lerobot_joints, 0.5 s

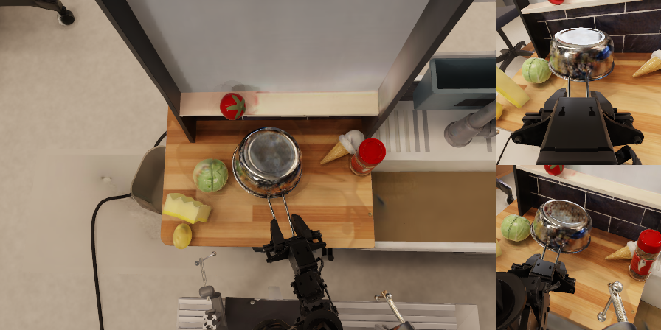R joints -47 4 81 -71 -65 19, 206 -10 76, 85 35 -41, 29 -94 -19, 28. Camera 149 0 785, 22 8 -97, 3 -100 -7
{"j1.pos": -46.7, "j2.pos": 3.7, "j3.pos": 81.2, "j4.pos": -71.3, "j5.pos": -65.3, "j6.pos": 18.8, "grip.pos": 56}

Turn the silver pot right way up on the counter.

{"j1.pos": -69.0, "j2.pos": -6.5, "j3.pos": 85.7, "j4.pos": -86.7, "j5.pos": -83.6, "j6.pos": 33.0, "grip.pos": 1}
